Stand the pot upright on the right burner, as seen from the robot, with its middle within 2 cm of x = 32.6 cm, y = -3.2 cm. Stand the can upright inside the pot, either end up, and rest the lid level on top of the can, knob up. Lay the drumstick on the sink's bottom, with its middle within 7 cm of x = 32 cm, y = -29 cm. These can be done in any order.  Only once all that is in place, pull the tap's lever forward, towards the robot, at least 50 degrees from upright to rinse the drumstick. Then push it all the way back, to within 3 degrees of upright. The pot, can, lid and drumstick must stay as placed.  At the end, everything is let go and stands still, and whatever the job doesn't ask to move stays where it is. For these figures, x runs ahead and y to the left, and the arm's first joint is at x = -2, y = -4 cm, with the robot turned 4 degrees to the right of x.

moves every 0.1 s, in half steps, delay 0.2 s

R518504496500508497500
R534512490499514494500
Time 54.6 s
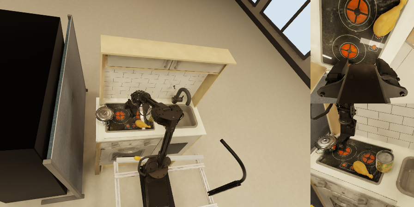C551 R516703385485599498456495589056

R555524486498536489500
R570532489501556481500
R572538486498560479500
R569542483496558482500
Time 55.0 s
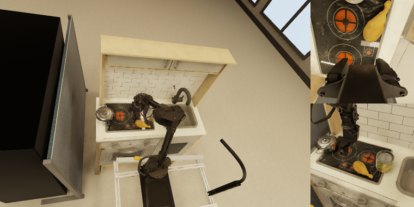C551 R524707382492600499480500598056

R553534489498536489500
R537526493499516494500
R520518497
R511514495
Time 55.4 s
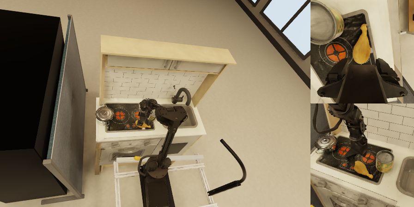C551 R534712381500600500508500600056

R505510496
R502510497
R502508497
R502508497
R502506497
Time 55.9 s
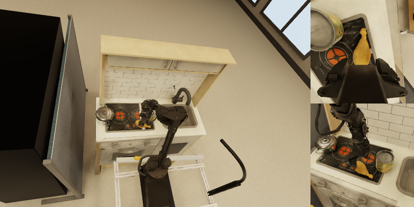C551 R535712381500600500509500600056

hold
hold
hold
hold
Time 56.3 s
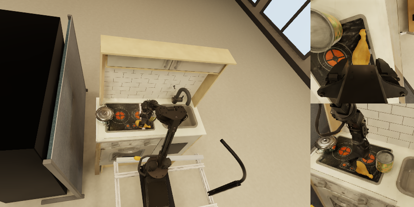C551 R535713381500600499509501600056

R504518495498498499500
R506534492494498498500
R506544492493498500500
R503546500499500502500
R500532503502502501500
R499520504503502502500
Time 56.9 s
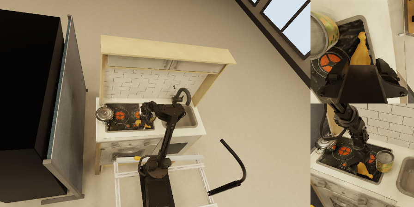C551 R536719381501600498508502600056

R496508505
hold
hold
hold
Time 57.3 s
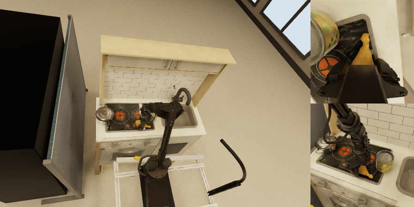C551 R536723381501600500508500600056

R497500500500502500469
R500500500500502500469
R498500499500500500481
R497500500500500500484
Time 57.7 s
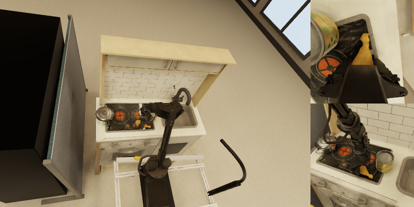C551 R536723381501600500508500600043

R500500500500500500484
R500500500500500500484
R497480508504500501490
R497458515510500503490
R506430522510498503490
R514406525510498500490
R547410534506498499490
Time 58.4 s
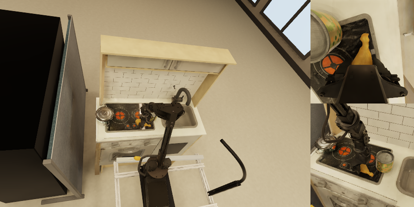C551 R536720382500600502508498600041

R573422538501498498490
R603460542496502499490
R616492545494502498490
R622516546493504500490
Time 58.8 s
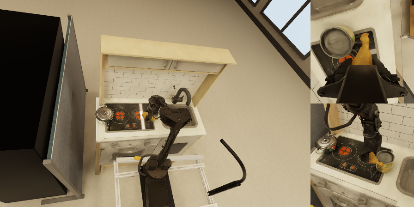C551 R545705387500600501504499600041

R619536544493502503490
R614552541493502503490
R607564536493502503490
R589584530
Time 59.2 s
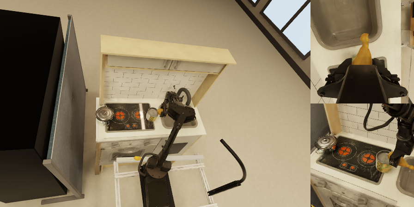C551 R566708397500600499501501600041

R577598526496500502490
R555606520499498502490
R538608515
R522580511504502498490
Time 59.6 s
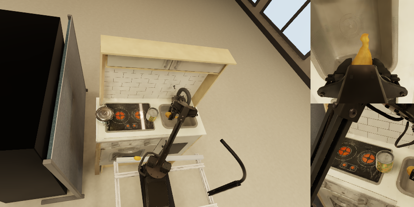C551 R583727404499600496499504600041

R511558508
R509528511506500499490
R508514513507500497490
R506504509
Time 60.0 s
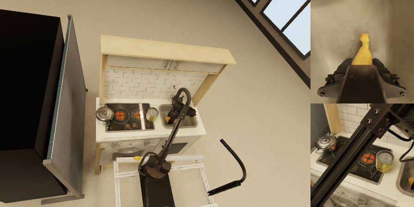C551 R586740405500600498499502600041

R505500506
R505498504
R504496505
R506496505
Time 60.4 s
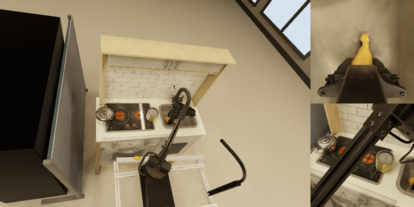C551 R586740407500600500499500600041

R505496504
R503498502
R503498502
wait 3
R500500500500500500516
R500500500500500500516
R500500500500500500512
hold
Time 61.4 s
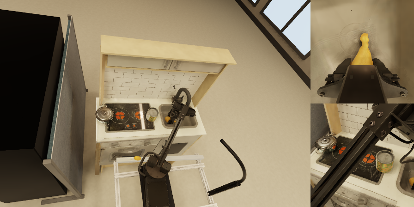C551 R586740407500600500499500600054

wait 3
R496470505503500500500
R492442511506498499500
R483408510505484496500
R474384506504472495500
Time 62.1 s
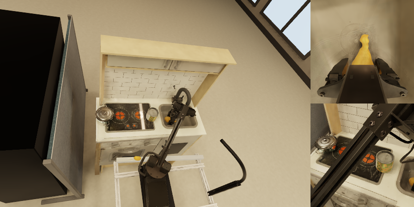C551 R587737408501600502500498600054

R446388500502454497485
R418398497501440498485
R401420490496442499491
R401432490496448499500
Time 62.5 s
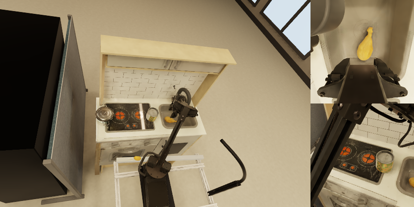C551 R581719408501600504479496598045

R422456488494464501500
R444474489494480501500
R471490489496492499500
R487496493
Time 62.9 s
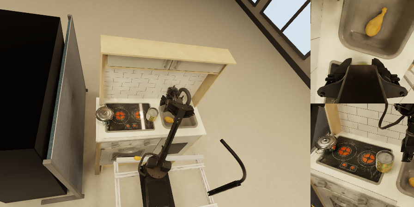C551 R565708406500600501452499588041

R494496495
R495496494
R495496494
R494498495
R497498498
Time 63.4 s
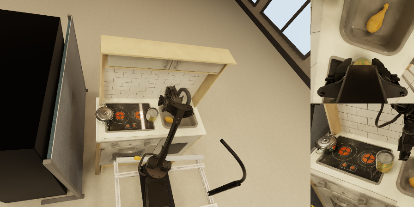C551 R564708406500600501451499587041

R497498498
hold
hold
hold
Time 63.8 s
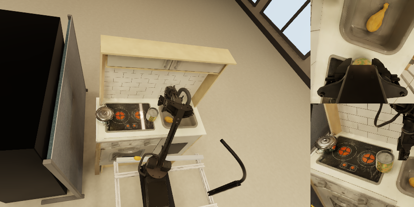C551 R564708405500600500450500586041

hold
R499526494496498502500
R495556489492498501500
R493564493496502502500
R486566495499504502500
R471534489502504501500
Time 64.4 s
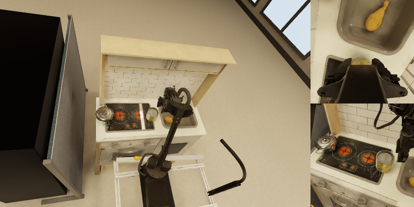C551 R563712404500600498449501586041

R454506482504502501500
R444498474
R441496472
R440498471
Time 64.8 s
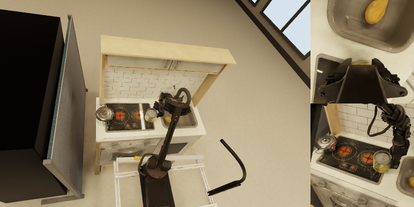C551 R556718400500600499450501587041

R438500470
R438500470
R437500467
R438500470
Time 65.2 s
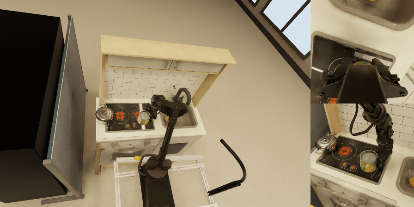C551 R546718394501600499450501587041

R438500470
R439500468
R439500468
R452500478
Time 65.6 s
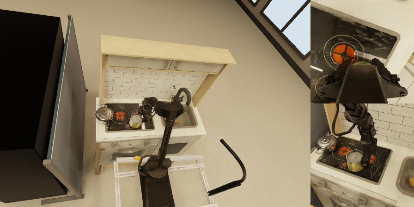C551 R536719388501600499451501587041

R465502484
R481502491
R491500499
hold
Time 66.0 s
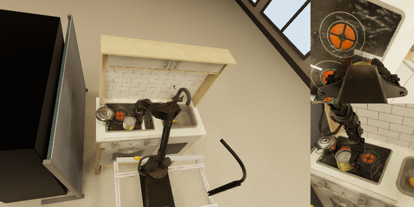C551 R528719383501600499449501586041

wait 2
R507492515506502502500
R516484526508502503500
R512456524508500503500
R507430517506502502500
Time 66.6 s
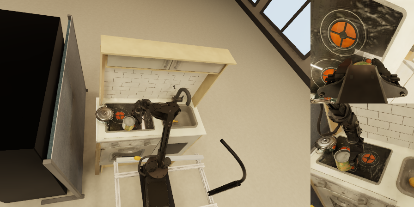C551 R528718384500600500449500586041

R483426510504502501500
R463438503500500500500
R424474499494498498489
R388502498494496498489
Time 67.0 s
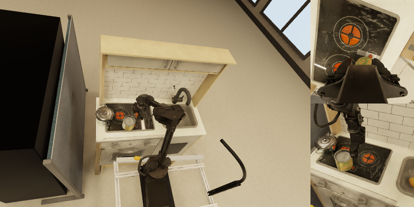C551 R527707386499600502451498587041

R371522498495492496494
R368534495495492496500
R375532498497494498500
R382530499500494497500
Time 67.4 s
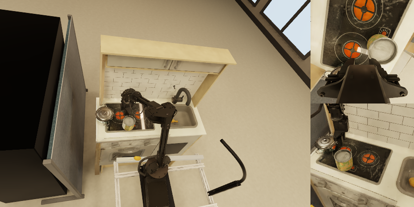C551 R504706387499600501452499588031

R414520499
R442512498
R474506501
R493506503
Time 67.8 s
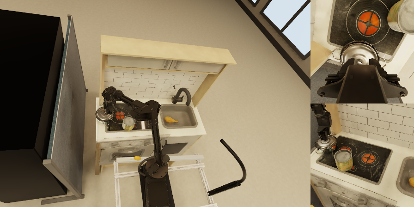C551 R487708387500600501450499587031

R502506501
R500504503
R502506501
R502506501
hold
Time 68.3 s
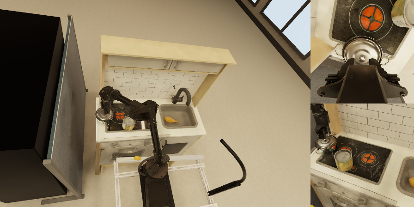C551 R485709387500600500449500586031

hold
hold
hold
R501518498
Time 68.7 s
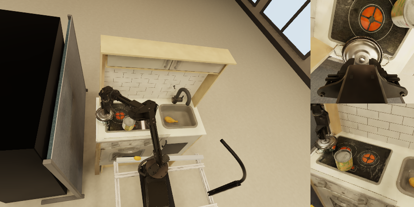C551 R485709387501600500450500586031

R505536496498500499500
R502538497498500499500
R502528501500500503500
R500514500
R501506498
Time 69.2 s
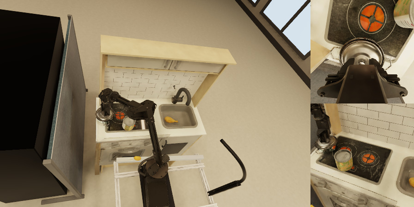C551 R485714387501600500449501586031

hold
R504504498
R503504500
R501502498500502500469
R501502498500502500469
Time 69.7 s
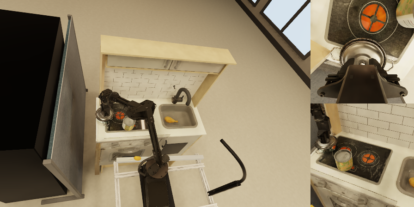C551 R485715387500600500449500586031

R501500498500500500483
R501502498500500500486
R501502498500500500487
R502500501500500500486
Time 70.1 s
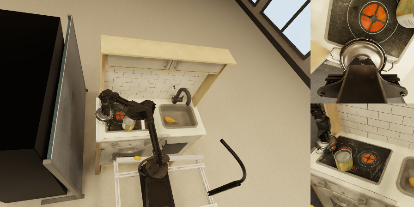C551 R485715387500600501449500586014

R500476507502502501490
R499452514504504505490
R512450524503500502490
R528452533503496502490
R558474557500494500490
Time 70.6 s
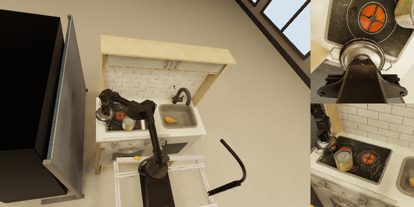C551 R485713387501600500449500586014

R580492573498494499490
R585498574497496500490
R579498565497498500490
R556526546
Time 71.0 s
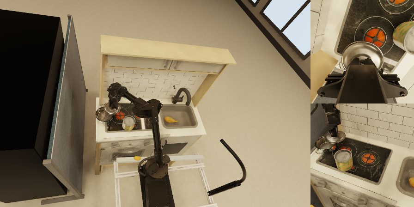C551 R496709396501600500443500582014

R537546531497500500490
R519562514
R507564507
R500542507503502502490
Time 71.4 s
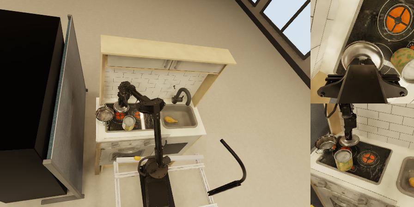C551 R506715403502600497442504581014

R496520509505502504490
R499504509
R500504503
hold
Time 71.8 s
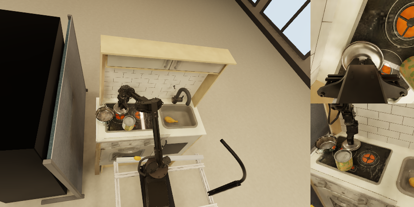C551 R506721405501600500442501581014

hold
hold
R502504501
hold
hold
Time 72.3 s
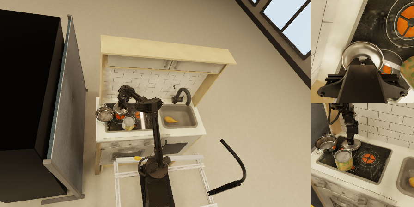C551 R506721405500600500442500582014

hold
hold
R500502500500500500517
R502500501500500500517
R500502497500498500513
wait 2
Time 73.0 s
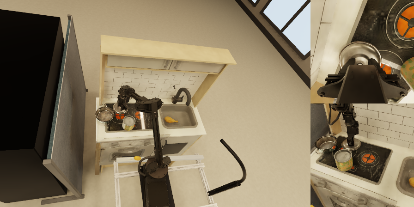C551 R506722405500600500443500582028

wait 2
R491464496503496502500
R484432491506492502500
R475426460503464500500
R468430432501436498500
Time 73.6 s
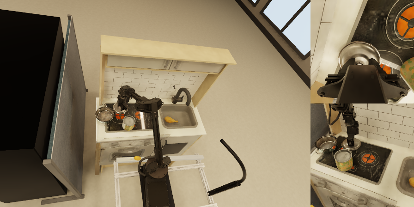C551 R506721405500600500442500581029

R455460408500424497500
R447482402502420501500
R457502427502446501500
R468510455504474501500
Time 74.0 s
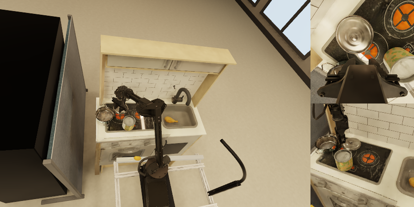C551 R500713389501600498410502544029

R482506480504490501500
R493498493
R496492499
R496492499
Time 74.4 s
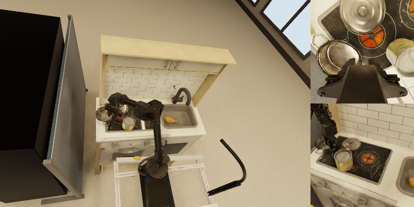C551 R497715383501600499406501535029

R497492500
R497492500
R496494499
R497496500
R498496499
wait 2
